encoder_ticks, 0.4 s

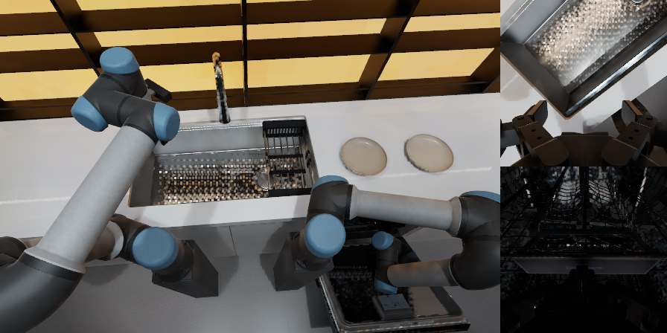R joints -291 -17 122 -164 -36 -127, 203 -659 -256, 87 1 -50, 0 -100 0, 1. L joints -204 -116 115 -88 -89 17, 334 256 316, -1 3 -100, -65 -76 -1, 85. Camera -197 -16 1027, 48 -3 -87, -7 -100 0
-1259,1856,3438,185,1637,602,1,-272,732,3356,1044,1037,2237,85

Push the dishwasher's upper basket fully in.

-1256,1857,3436,181,1639,607,0,-272,732,3356,1044,1037,2237,85
